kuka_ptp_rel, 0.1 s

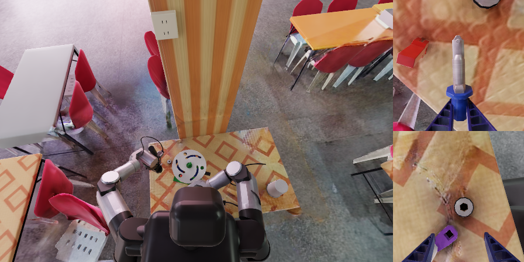R joints -82 -21 102 -111 -71 88 121, 166 -111 102, -2 -45 -89, -100 9 -2, 54. L joints -61 54 -78 -72 80 58 82, 399 278 57, 4 -3 -100, -46 -89 1, 15. Camera 37 -32 1314, 48 2 -88, 0 -100 -2

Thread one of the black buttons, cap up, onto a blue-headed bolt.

R: PTP_REL {A1 0.26, A2 0.54, A3 0.38, A4 0.94, A5 0.21, A6 -0.06, A7 -0.37}
R: GRIP(54.6)
L: GRIP(0.0)
